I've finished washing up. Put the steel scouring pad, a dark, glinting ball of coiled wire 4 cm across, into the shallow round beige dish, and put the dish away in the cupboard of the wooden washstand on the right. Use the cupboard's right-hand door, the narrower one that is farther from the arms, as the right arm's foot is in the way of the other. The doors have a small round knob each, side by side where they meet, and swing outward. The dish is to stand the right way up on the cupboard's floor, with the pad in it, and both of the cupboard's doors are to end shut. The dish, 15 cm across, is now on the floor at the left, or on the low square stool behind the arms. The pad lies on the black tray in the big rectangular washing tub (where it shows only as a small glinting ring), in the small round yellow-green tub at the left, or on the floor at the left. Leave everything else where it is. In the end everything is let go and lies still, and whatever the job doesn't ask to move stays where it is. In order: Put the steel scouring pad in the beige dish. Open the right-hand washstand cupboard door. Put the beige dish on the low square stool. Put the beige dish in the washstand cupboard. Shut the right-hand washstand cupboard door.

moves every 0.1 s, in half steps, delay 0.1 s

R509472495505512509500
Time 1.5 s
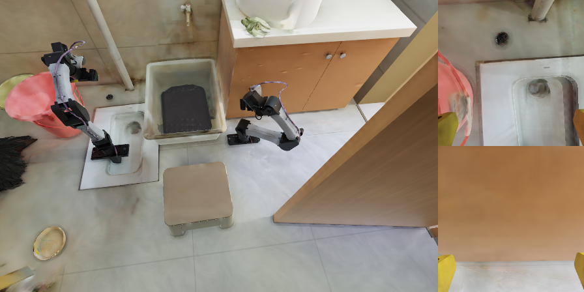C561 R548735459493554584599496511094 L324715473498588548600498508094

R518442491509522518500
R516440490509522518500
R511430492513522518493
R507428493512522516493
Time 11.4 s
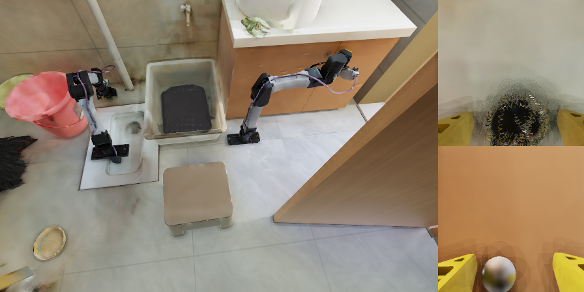C561 R656677477564504577495600499060 L312794514493595529597500525068

R499488504 L500514500
R500494502 L500514498
L501514496
L503514496
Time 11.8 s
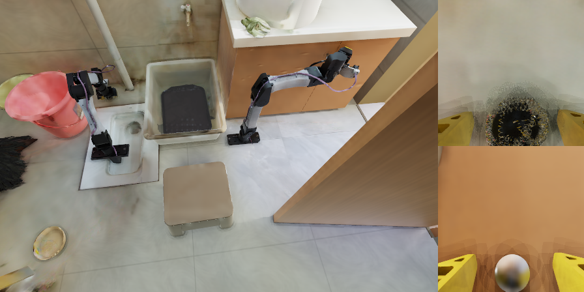C561 R656675477564502576497600500060 L312794515493595530597500525068

L503514494
L503514494
L503512494
L503514494
R500500500500500500495 L503514494496500499495
R500502500500500500495 L503512492496500499495
R500500500500500500490 L504512490496500499490
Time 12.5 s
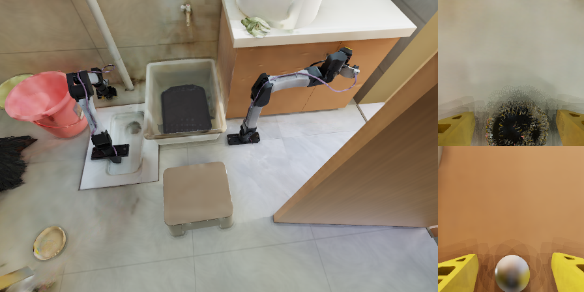C561 R656675477565502576497600500057 L311794515492595531597500525065

R500500500500500500490 L504514488494500499490
R500502500500500500490 L504514488494500499490
R500502500500500500490 L504512485494500499490
R500502500500500500490 L506512485492500499490
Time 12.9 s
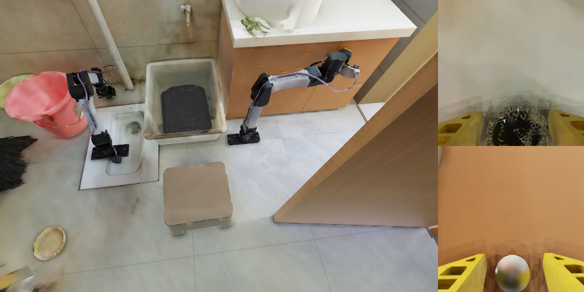C561 R656675477565502576497600500043 L311794516492594532597500525051

R500502500500500502490 L507514483492500497490
R500502500500500502490 L507514481492500497490
R500502500500500502490 L507512481492500497490
R500502500500500502490 L507514479492500499490
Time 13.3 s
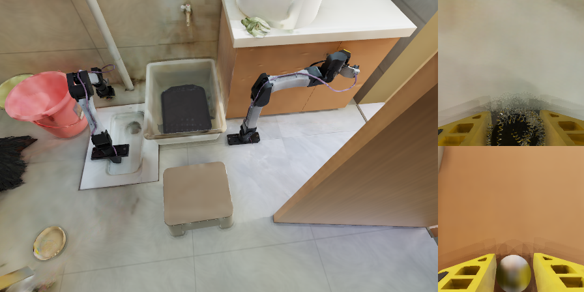C561 R656675477565502576498600500028 L311794517492594533597500525037

R500506500499500504490 L507514479490500498490
R500506500499500504495 L507514479490500498490
R500506500499500504495 L508514477490500496495
R500506500500500502495 L507512479490502496495
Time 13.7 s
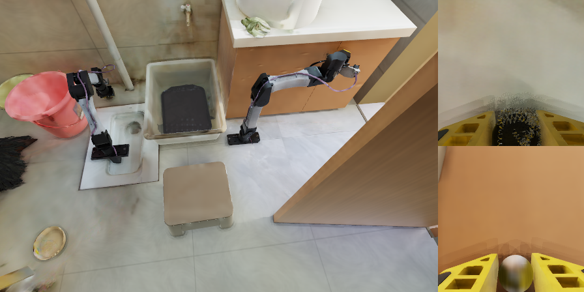C561 R656674477565502576498600500026 L311794517492594533597500525032

R505506479500498500505 L511484471490500496495
R513506457501498496500 L514456464490498498505
R517504444499496494500 L515426458492496499500
R514504448499496494500 L515424458492496499500
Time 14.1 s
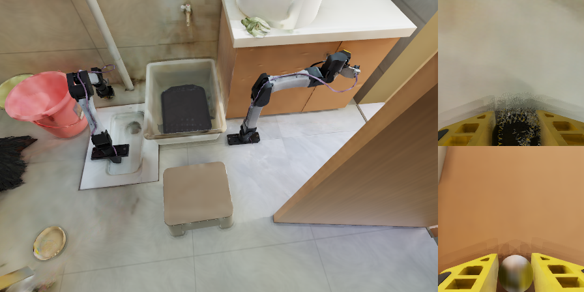C561 R656674475564501577498600500026 L311794516492595532597499526032

R519504444499496492500 L515402458498492500500
R523504443500496490500 L516380464508488503500
R529504434500496488500 L518358464513484506500
R525504443500498490500 L513368480515488508500
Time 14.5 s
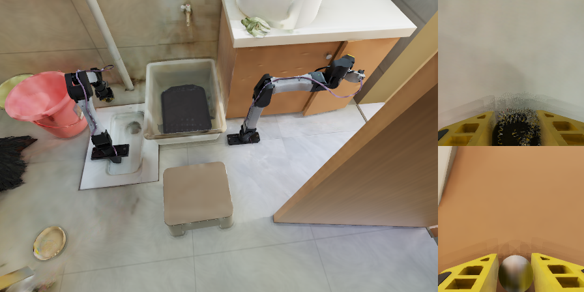C561 R658674468562499579501600501026 L314789506494597522595499530032

R529504444500500488500 L516374476515488508500
R533504442500500488500 L516384464513486508500
R538504435500498488500 L520378450513482508500
R536504441500500488500 L516386462515484508500
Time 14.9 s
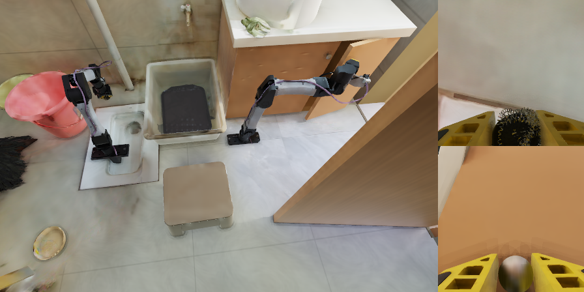C561 R661674462560497580504600501026 L316780502491597522594501535032

R542504440500504488500 L514384462515484508500
R546504440502504488500 L513390454513482508500
R550504437502502488500 L516386440513482508500
R545504444502506488500 L514396450515484506500
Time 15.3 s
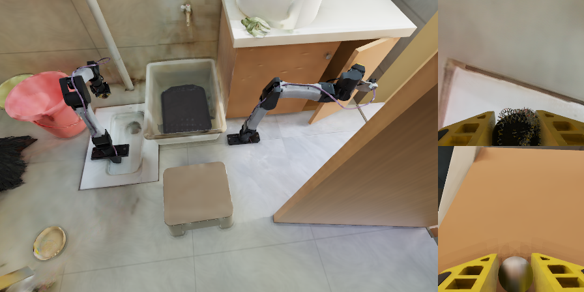C561 R665674454557494582508600502026 L319769495487597521590502543032

R551504445504506488500 L513396445515484506500
R553504446504506490500 L510400439513482506500
R560504443505504491500 L511398429513480508500
R552504451505506491500 L509406441513484508500
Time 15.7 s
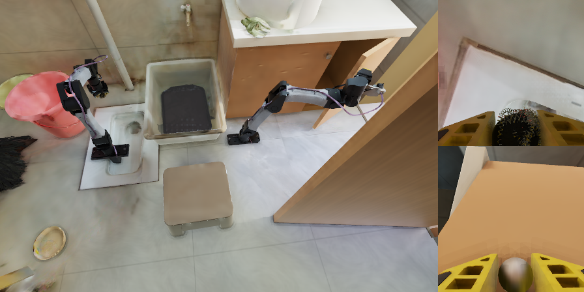C561 R670674448555491583511599503026 L321760488485596522587503549032

R553504456505502491500 L506408436513484508500
R555506458507496493500 L503412428513482506500
R562506453507492493500 L501406417515478508500
R550506463507494493500 L501414429515482506500
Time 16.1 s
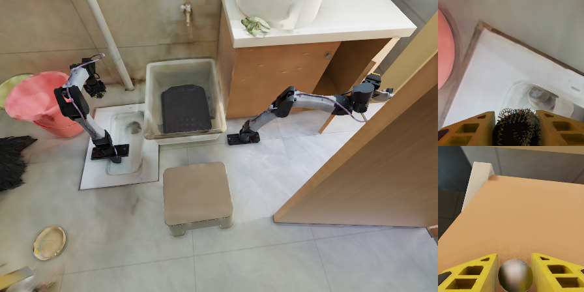C561 R679674440553487584515599505025 L322751479481596521582503557032

R530506476507498497500 L496422424513482506500
R512508490 L491430418511480506500
R505508495 L486428407511476506500
R505508495 L486434421513480508500
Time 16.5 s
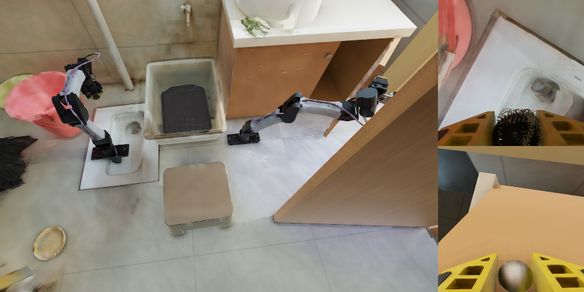C561 R683674436551484584519598507025 L322745471479596521578503563032

R505508495502500502526 L483442416511478508500
R505508495502500502526 L479450412509476505500
R505508495502500502515 L473452399509472505500
R503506496 L481454416511478506500
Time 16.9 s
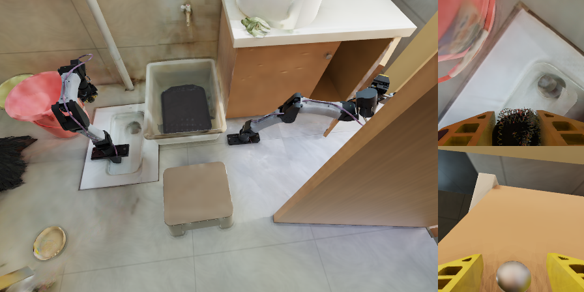C561 R683674436551484584518598508050 L319739459476595518568503573032

R490506474 L483460414511478508500
R477508450 L479466412509476507500
R466512430498500500500 L471470398507472507500
R465500440 L480470420509480507500
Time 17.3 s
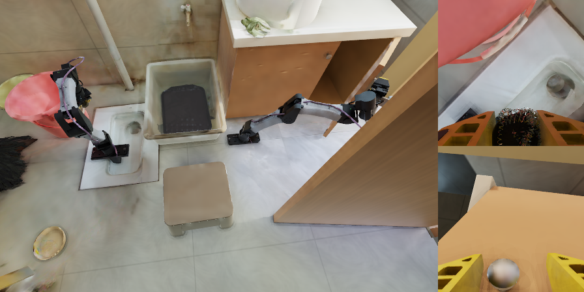C561 R684677432551484584516598509050 L315737447474595515557503582032

R450482460491502493500 L484474421507482507500
R436472480487502490500 L484478419507480507500
R425466488483502489500 L480480410507474507500
R405446509476506482500 L480482406507474509500
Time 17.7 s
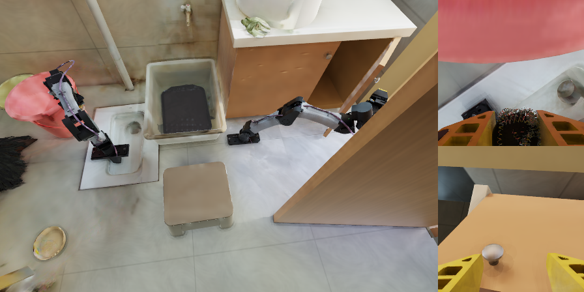C561 R681682423554486583512599509050 L309736435472595509542504591032

R394438520473510480500 L484484408504476511500
R398444531473510482500 L488488419502480510500
R402454541472510484500 L489490425502482510500
R410476543474512488500 L489490429502482512500
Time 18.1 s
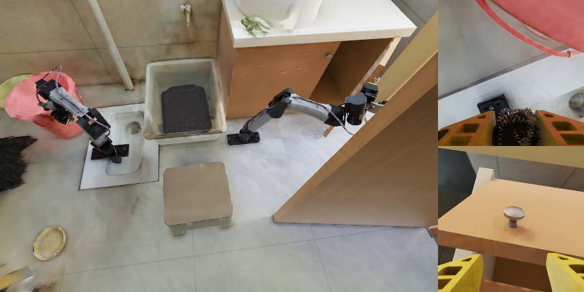C561 R667675425557491582519598498050 L304737420471596502522505597032

R416496546475514494500 L487492429502480514500
R442502531482512497500 L491486456503492517500
R442502537481512495500 L488486458503492519500
R437504543478512497500 L483488453503488519500
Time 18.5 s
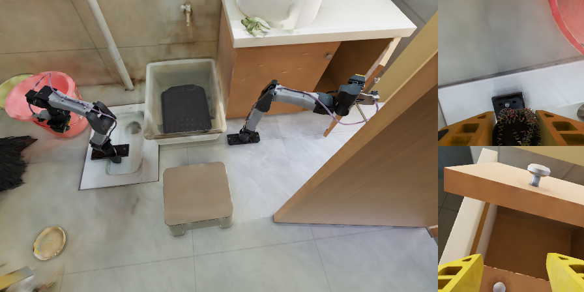C561 R655672430561497579523596487050 L302739409473596495507507600032

R423506551476514496500 L478492436501480520500
R433496542481510495500 L483486455501488520500
R427494541479510493500 L481488454499490520500
R427500541477512494500 L478490448497488520500
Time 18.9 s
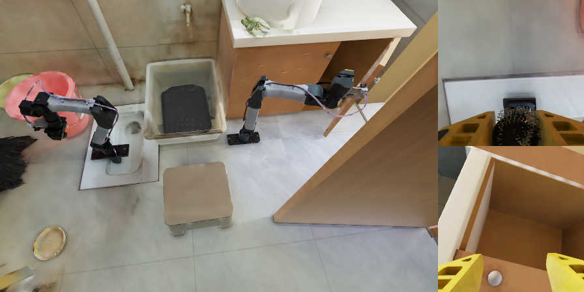C561 R648672437564502577523595478050 L300741400474596491492508599032

R420510546474512498500 L475496429497480520500
R431506538478510499500 L478490448495488521500
R426504533476508498500 L476488448495490521500
R424512533476510500500 L475490441493490521500
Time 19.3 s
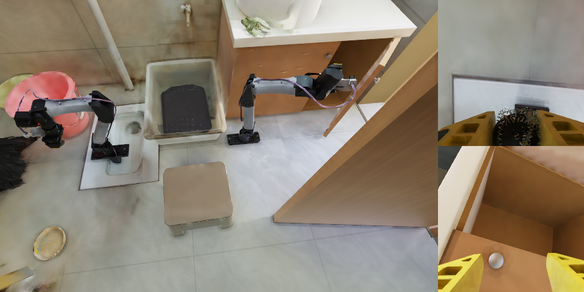C561 R637671444568508573524591467050 L298745389476596487478508597032

R415516539474510500500 L476492423492480523500
R426512531478506499500 L477486442491488521500
R421508526476506498500 L477486442490490523500
R422512522474508500500 L476486433488488522500
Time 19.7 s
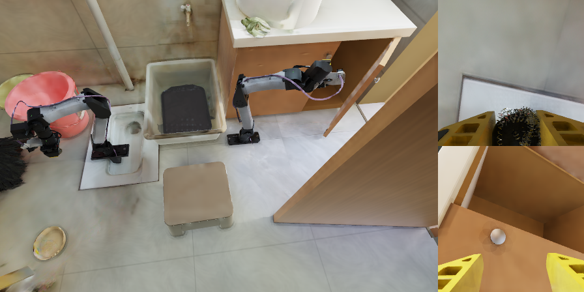C561 R627672449570515570523588458050 L296748379478596484466508594032

R412516529471508502500 L478490418488482522500
R422508522476506498500 L478484436489488520500
R415500515475504494500 L478484436487490520500
R411500510475504494500 L479482430486488522500
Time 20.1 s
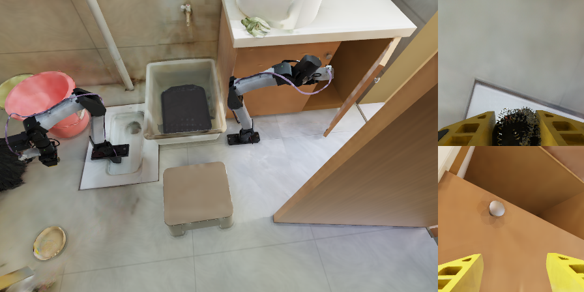C561 R616674454572524565521582447050 L295752367479596482455507589032

R402502515472502496500 L481488416487482520500
R416500509477502494500 L482482432485488520500
R413500501477502494495 L480480432485488520500
R412504496477502494495 L482478424482488522500
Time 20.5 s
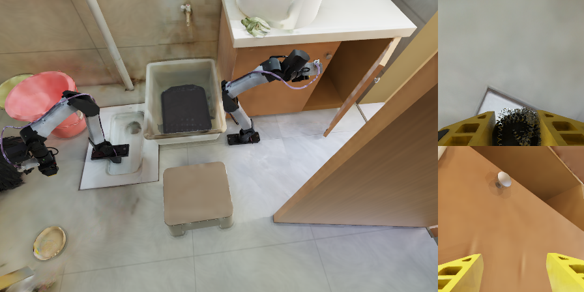C561 R604674457572529563523576439049 L295757357481596479446507584032

R401506499477498494500 L486484409483482520500
R417506497481498495500 L483476425483488520500
R414502491481498495500 L480468422480488521500
R407500487481496493500 L479464416478488523500
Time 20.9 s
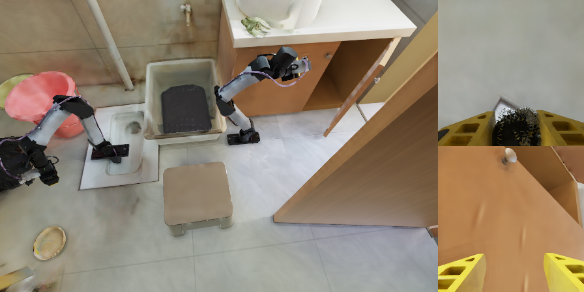C561 R592674458573533561525570433046 L296762347483596478437506577032

R401504487481492495500 L481468400478484523500
R415508487485494496500 L479460414479488521500
R409506486485490494500 L477458411477488521500
R405508487485486494500 L478458407474486522500
